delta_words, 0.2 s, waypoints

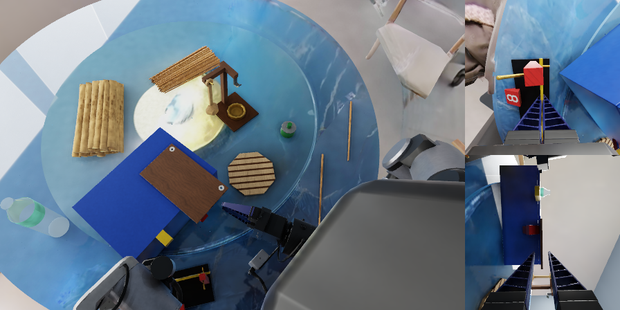R -17 703 216, -94 0 33, 0 -100 0, 29. L -182 792 48, -17 98 10, -21 -14 97, 5. Camera 825, 0 89 46, 100 0 0

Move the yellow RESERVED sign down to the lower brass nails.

R left 9 down 1 away 2 tipaway 0 close 1 L right 1 near 1 tipaway 0 open 17
